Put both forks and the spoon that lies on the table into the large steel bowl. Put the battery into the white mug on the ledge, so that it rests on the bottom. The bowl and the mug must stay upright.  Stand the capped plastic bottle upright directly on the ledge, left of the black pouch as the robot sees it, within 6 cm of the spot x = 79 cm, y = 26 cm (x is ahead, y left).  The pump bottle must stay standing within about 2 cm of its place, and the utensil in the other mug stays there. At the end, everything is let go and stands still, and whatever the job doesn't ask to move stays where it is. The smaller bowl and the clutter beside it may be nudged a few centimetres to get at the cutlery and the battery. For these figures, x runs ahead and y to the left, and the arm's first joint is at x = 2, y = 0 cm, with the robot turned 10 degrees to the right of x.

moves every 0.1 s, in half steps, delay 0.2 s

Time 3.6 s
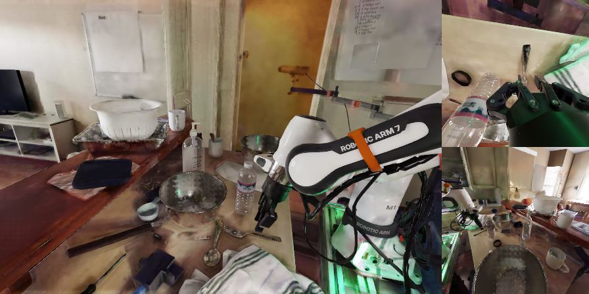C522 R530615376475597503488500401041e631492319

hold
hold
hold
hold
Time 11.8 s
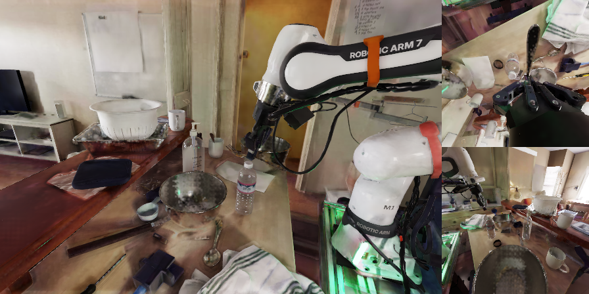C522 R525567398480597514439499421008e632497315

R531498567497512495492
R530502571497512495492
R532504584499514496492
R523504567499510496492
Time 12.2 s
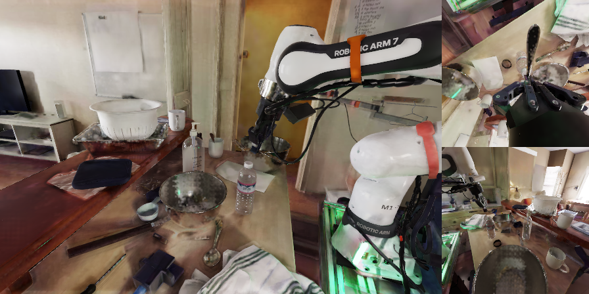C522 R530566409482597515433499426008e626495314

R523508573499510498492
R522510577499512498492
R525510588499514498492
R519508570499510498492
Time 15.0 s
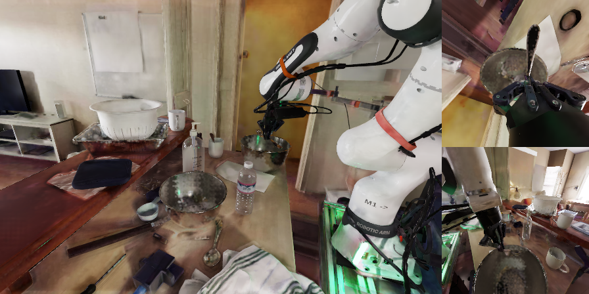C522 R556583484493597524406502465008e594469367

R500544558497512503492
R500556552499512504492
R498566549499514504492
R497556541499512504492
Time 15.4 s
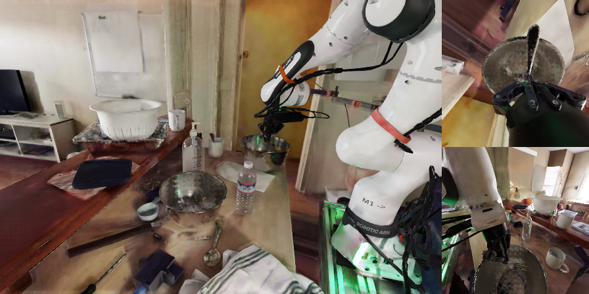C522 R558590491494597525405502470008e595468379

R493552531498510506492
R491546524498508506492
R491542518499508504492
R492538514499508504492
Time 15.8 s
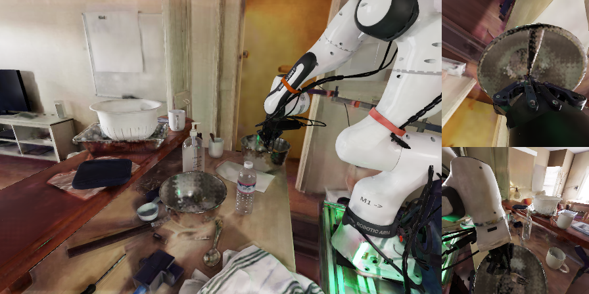C522 R559599495495597526404502473008e600469391

R492530512499508504492
R497518512497506503492
R501514513498506501492
R504510516
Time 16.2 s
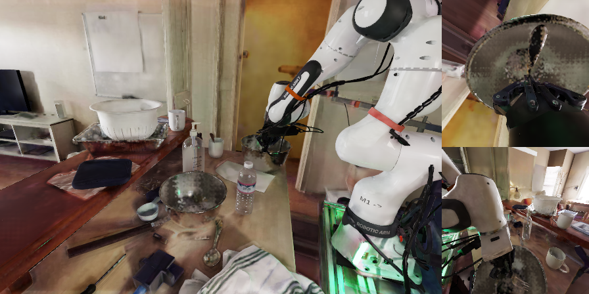C522 R558605495494597525403500475008e603471398

R506512516
R504510516
R502508515
R500506515
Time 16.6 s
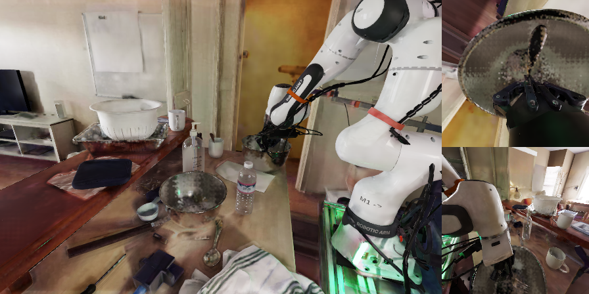C522 R558607495494597525403500476008e605472401

R498502514
R499496512
R501494513
R501492513
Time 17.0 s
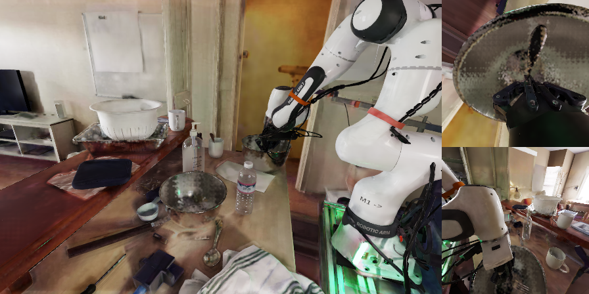C522 R558609495493597524403499476008e606472404

R502490513
R502490513
R503492511
R502496507
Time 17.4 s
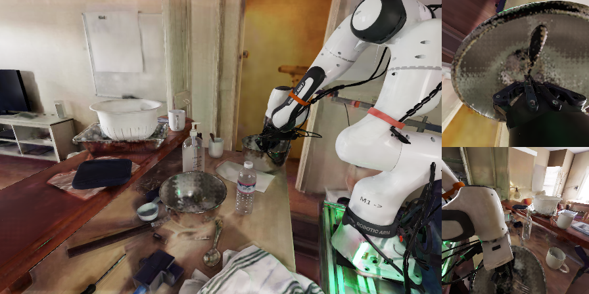C522 R558609496493597525403499476008e606473404

hold
hold
R503502497
R503500497
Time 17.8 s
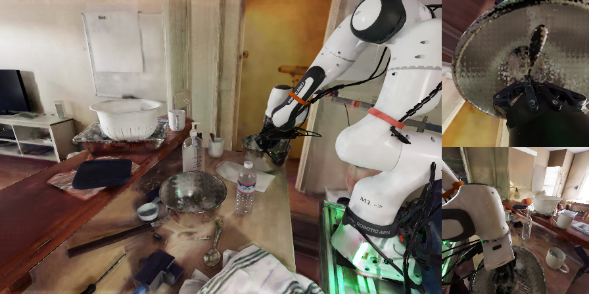C522 R558608497493596526403499477008e606473404

hold
hold
hold
hold
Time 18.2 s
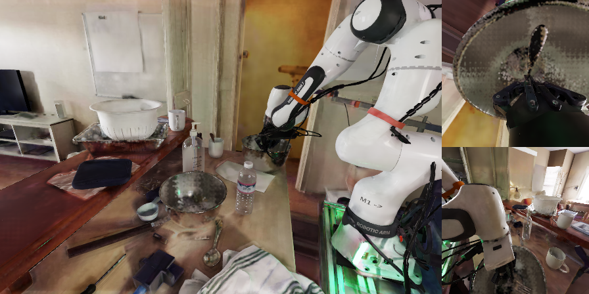C522 R558608497494597525403500477008e606473404

R500500500500500500524
R500498500500500500524
R500498500500500500523
R501498498500500500514
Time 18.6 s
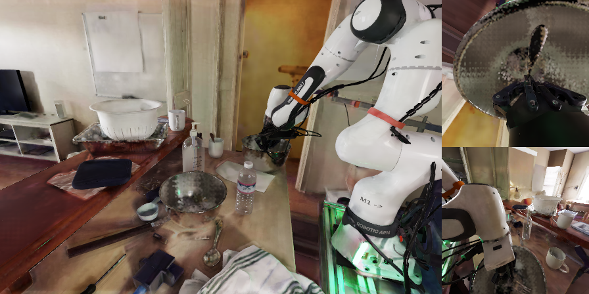C522 R558608497494597525403500477017e606473404

R501498498500500500506
hold
R488464492497504503500
R475428485493508504500
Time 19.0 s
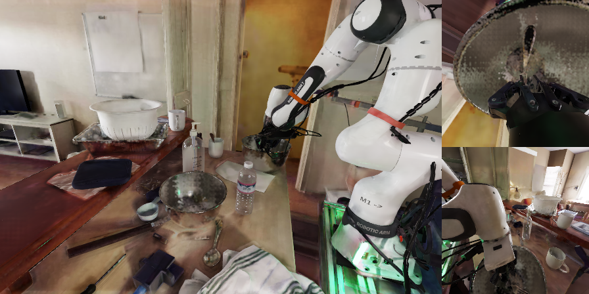C522 R558608497494597525403500478032e606472403

R449400473485516508500
R434384462481524509500
R431398457477526508500
R433418458477526508500
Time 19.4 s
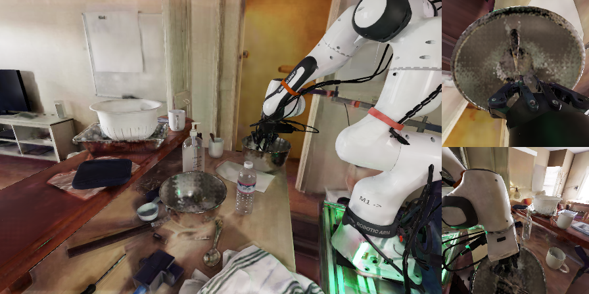C522 R550598494490598517401492487032e602471397

R443440465479524509500
R441458466476530510500
R435468467474532511500
R437476472476530510500
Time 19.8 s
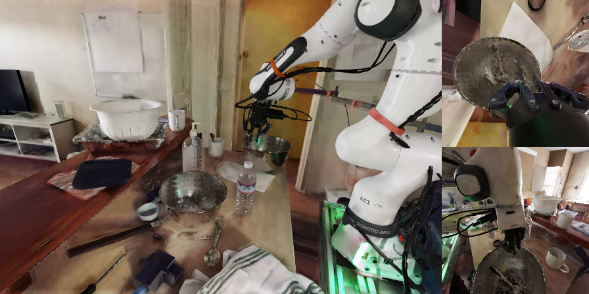C522 R538586486488599505401487502032e597469389

R427490471474530511500
R420502469470532510500
R427508473472530511500
R427524477470530510500
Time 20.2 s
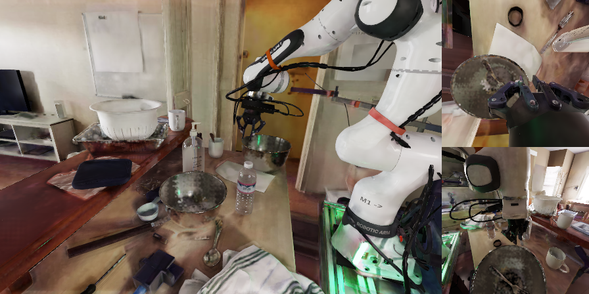C522 R528584480485599496403486518032e598470392

R429538480470532510500
R438542484473528507500
R440556485471526506500
R441566487470528504500
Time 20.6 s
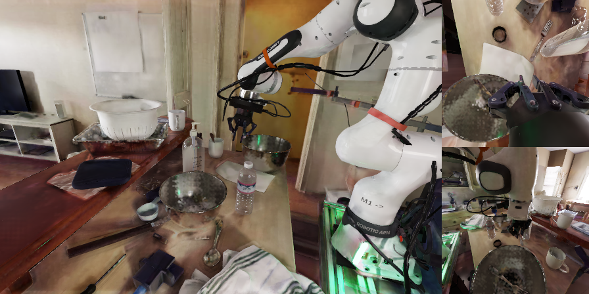C522 R517588474480597485407486534032e600473402

R446566491470526504500
R446576491470526502500e498554601
R446582493470528502500e489560597
R446584493473526501500
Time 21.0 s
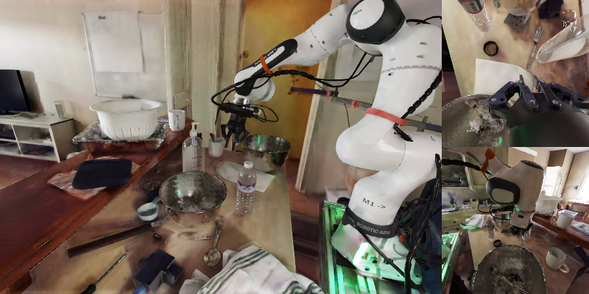C522 R511595470476594475411490545032e601477413

R457564498481520501500
R462558502487516501500
R467554505492514500500
R471552506496514501500
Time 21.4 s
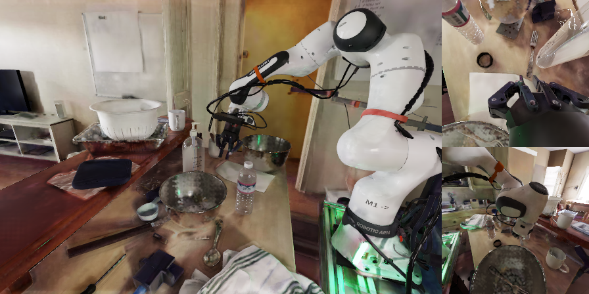C522 R505604466474590465416497553032e600484422

R475550507498512499500
R478544510498510499500
R484540512500508500500
R485536515500508500500
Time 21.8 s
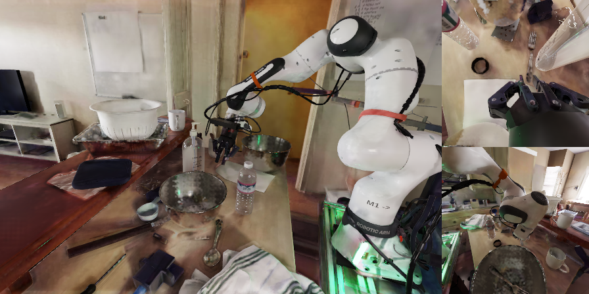C522 R501610464473588462418499557032e598487427

R487534515502508499500
R487534515502508499500
R488534513502506499500
R490530514502506499500
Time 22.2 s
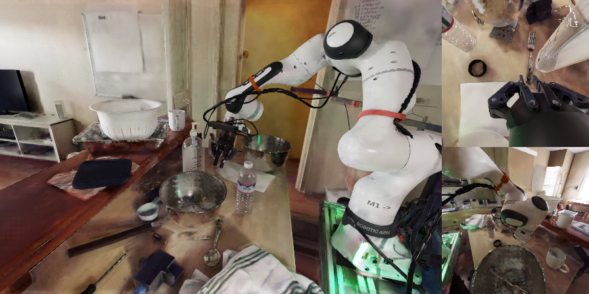C522 R499612464472588461419500558032e598489429

R493524517504506499500
R495520519504506499500
R496518520504506499500
R497518518504504499500
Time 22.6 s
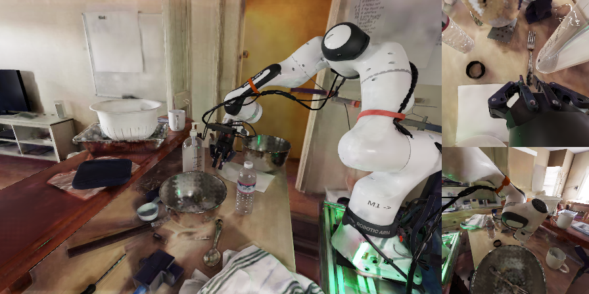C522 R498614463472587460419501559032e597491430

R499518518504504499500
R498516514
R497510510
R498504506
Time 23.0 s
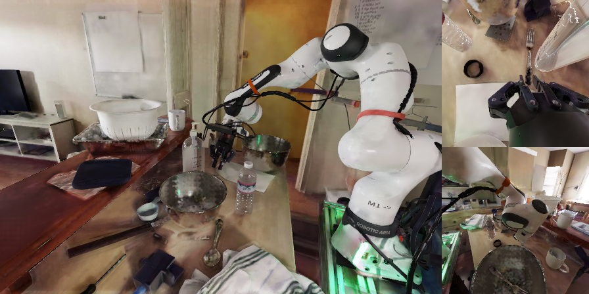C522 R498615465472588462420500560032e597491431

R499500502
hold
hold
hold
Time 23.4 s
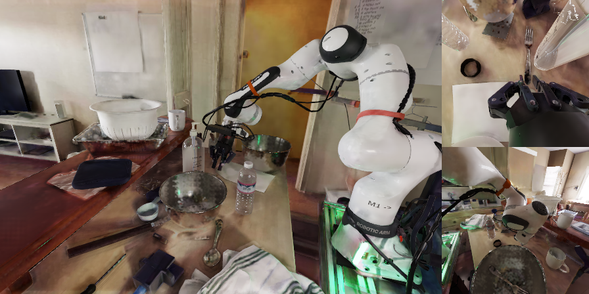C522 R498616466471588462420500560032e596492432

R497502497500504500500
R490504497498506501500
R487508494497508503500
R485512494495510505500
R486514492495508505500
R484516489495506503500
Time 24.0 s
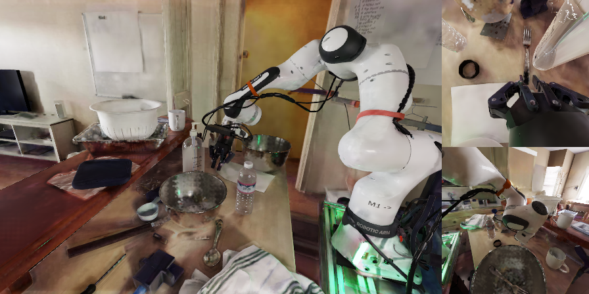C522 R497617466470588463422500563032e596493432

R485514487495504503500
R485514487
R486512490
R488514492
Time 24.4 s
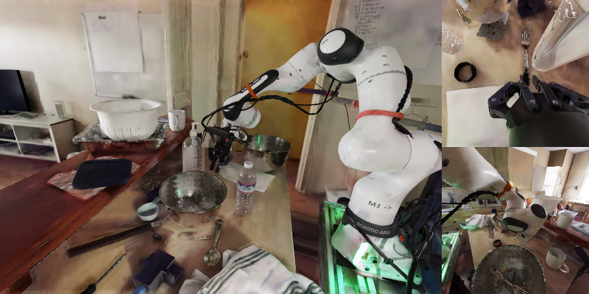C522 R495620464469587463423500564032e596494434

R488514492
R490516493
R490516493
R491514493
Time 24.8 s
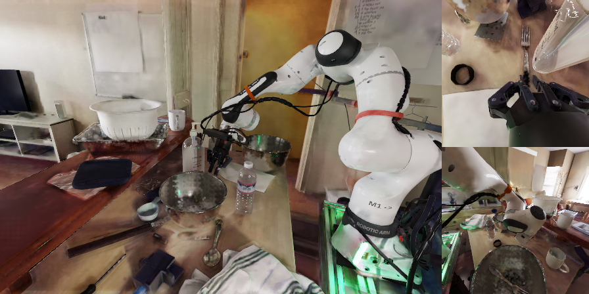C522 R494622463469587462423500564032e595495434

R493512496
R494510498
R496508499
R496508499
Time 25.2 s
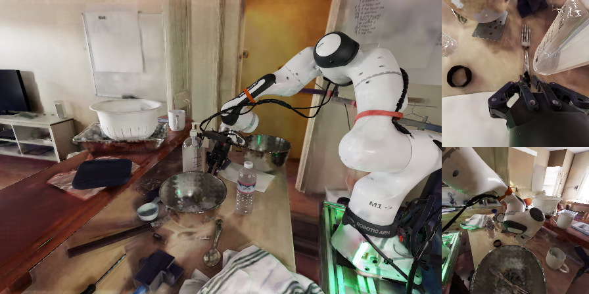C522 R493624462468587462423500564032e594496435

R498506499
R498508501
R498508501
R498508501
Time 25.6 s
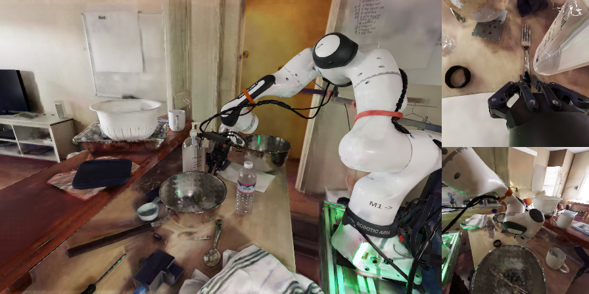C522 R493625462468587462424500564032e594497435

R498508499
R498508499
R498508499
R498510501
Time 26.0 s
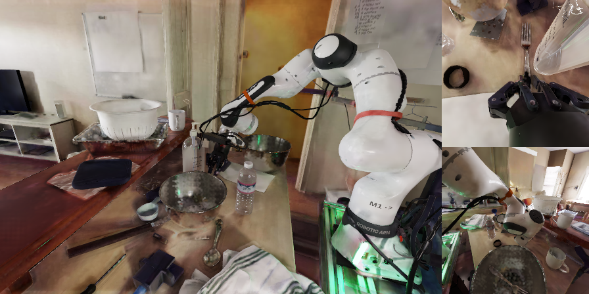C522 R493625462468587462424500565032e593498436

R498512501
R498514499
R500516500
R500516500
R500516500
R500516500
R500516500
R500516500
R500500500
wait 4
R500498500
R500498500500500500468
R500498500500500500468
R500498500500500500471
R501498498500500500479
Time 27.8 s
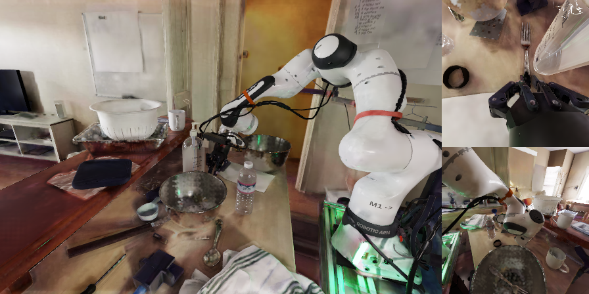C522 R492625463468587462424500565022e593497436

R501498498500500500479
R501498498500500500479
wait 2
R517464505502496501490
R535430510502494499490
R561396528506484500490
R587372537509474498490
R575396528507476498490
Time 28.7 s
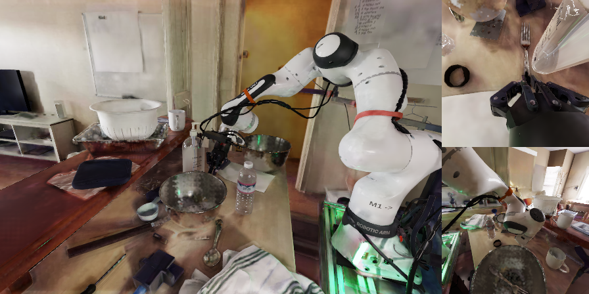C522 R494620465468587463423499564021e595495434

R555432512505484497490
R529466492501490498490
R514486479498492499490
R512494479496492499490
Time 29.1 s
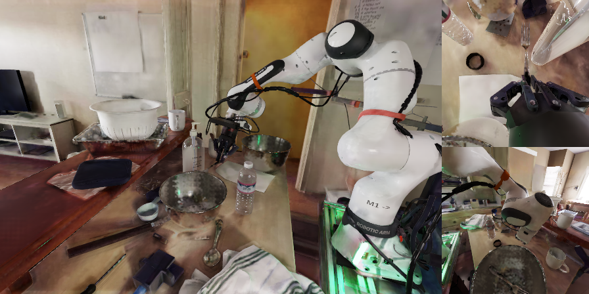C522 R502608471472589465419497558021e599489429

R514494481496492499490
R512492487
R509492492
R507492496
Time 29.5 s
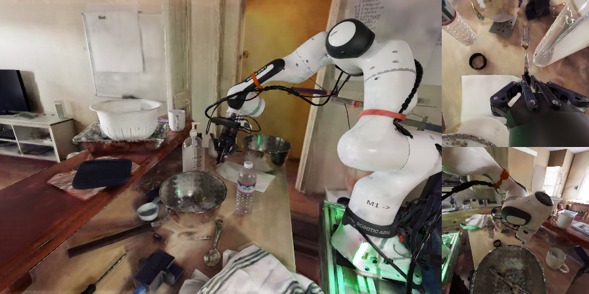C522 R502609469473589463417498556021e599488428

R505494497
R502496499
hold
hold
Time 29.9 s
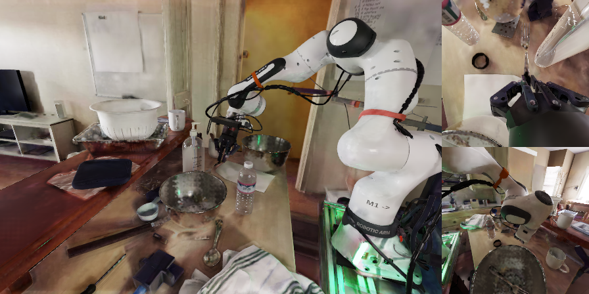C522 R504608468474589463417498555021e600487427

hold
hold
hold
R522466525504490501490
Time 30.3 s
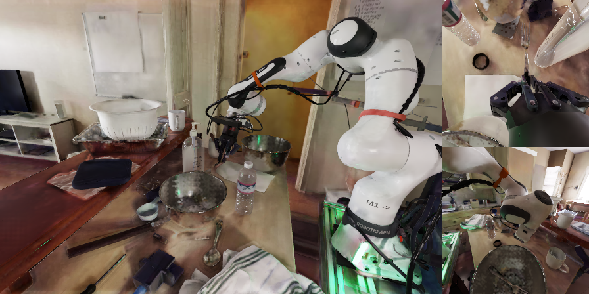C522 R503607468473589463417498555021e600487427

R546432549508478500490
R565404577513468499490
R575388594516462496490
R580392604516458494490
R582400607516456494490
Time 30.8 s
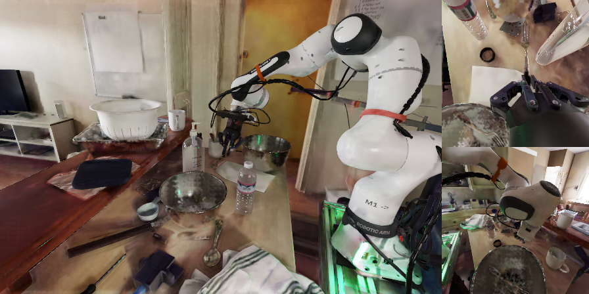C522 R512597475477590463410496544021e602484424

R574424598514460496490
R569446593512464495490
R565460585510468495490e499522527
R547478570505476495490e494522527
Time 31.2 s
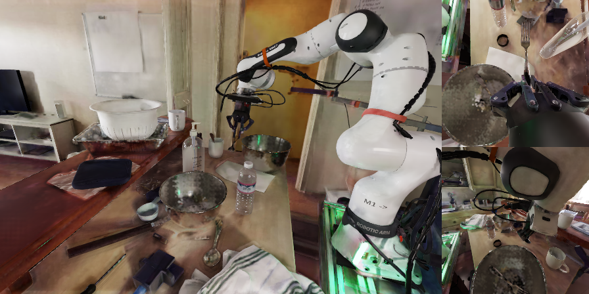C522 R525581489487593465403494522021e604483422

R550490573505478495490
R555498576506476493490
R563502585506474493490
R548506574504480493490
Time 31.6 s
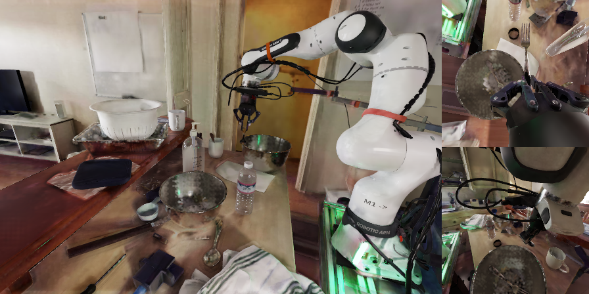C522 R532576495491594466401495511021e605483423

R550526573504480495490
R554544572504478495490
R552550567504478495490
R546570557504478495490
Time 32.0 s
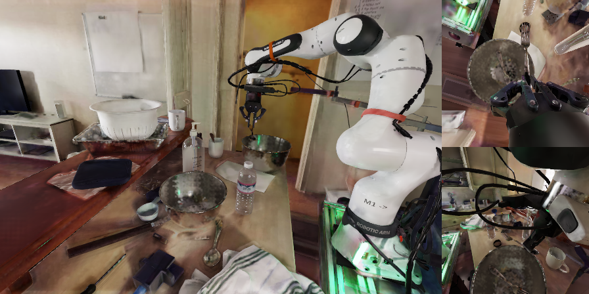C522 R541576502496594467400496500021e606485426

R541586547504478493490
R534596541504480493490
R523582538505484495490
R513582533507488496490
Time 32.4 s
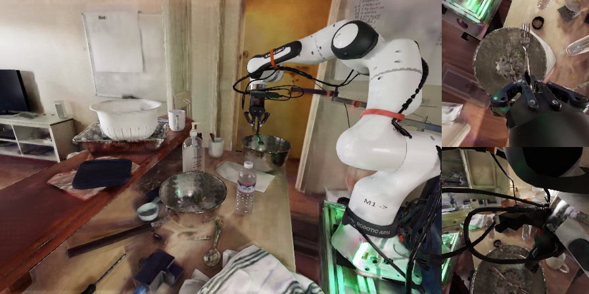C522 R548584506501594466401497489021e607489430

R508576529507488496490
R505572526509490496490
R505568526509490496490
R503562526510492495490
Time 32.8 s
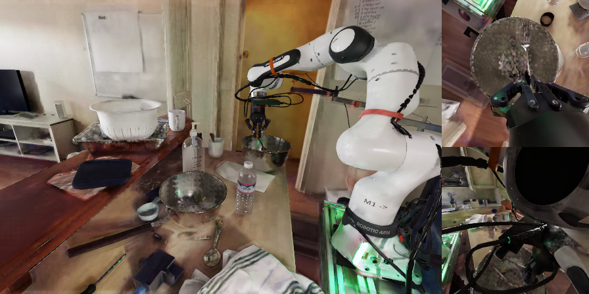C522 R550592506503594466401497484021e608491432

R503552526508494494490e484518514
R501548525507496496490
R502546523507496496490
R500544523507498498490
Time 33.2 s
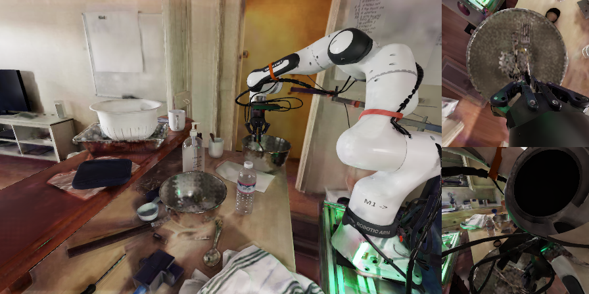C522 R551597507504594467402498481021e607493434

R500544523507498498490
R500544523507500498490
R498544522507500498490
R498540522507498496490
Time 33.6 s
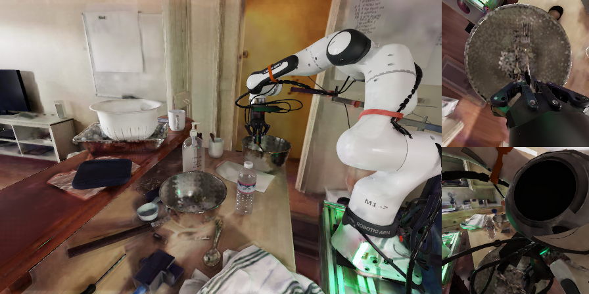C522 R551599507504594467402498481021e607493434

R498538522507498496490
R498536522507498496490
R498536522507498496490
R498536522507498496490
R498532520507500498490
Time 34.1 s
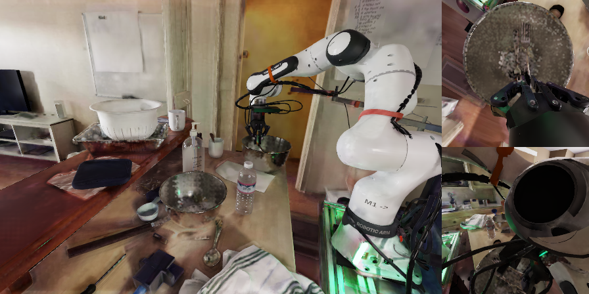C522 R551600507504594467402498481021e607494434

R498522514
R500508508
R501496504
R501490504
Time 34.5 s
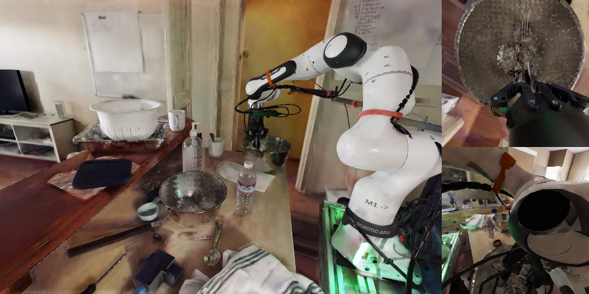C522 R551605509505595469402499479021e606495436

R499490502
R499490502
R500490500
R500492500
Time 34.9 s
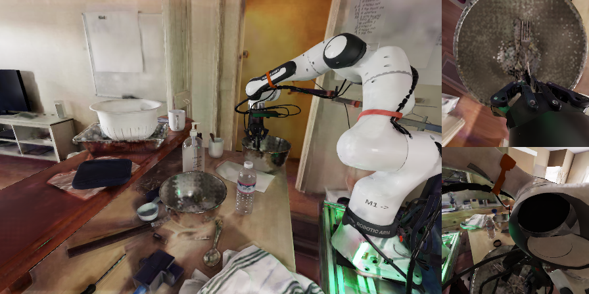C522 R551605510505595470402499481021e606495436

R501492498
R501494496
R499496496
R500498494
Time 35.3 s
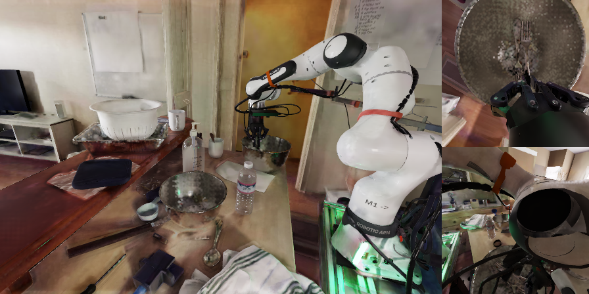C522 R551604510505595471402499481021e606495436

R500500494
R502500494
R502500494
R502500494
R501500496
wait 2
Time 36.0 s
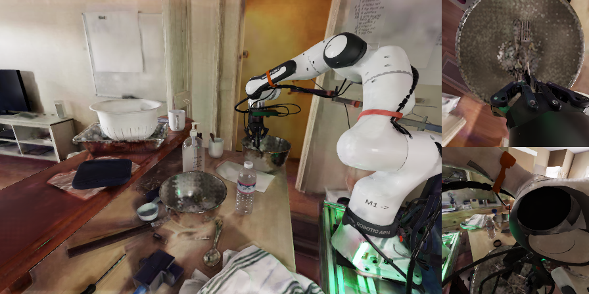C522 R551604510505595470402500481021e606495436

hold
hold
R500500500500500500515
R500500500500500500515
R500500500500500500515
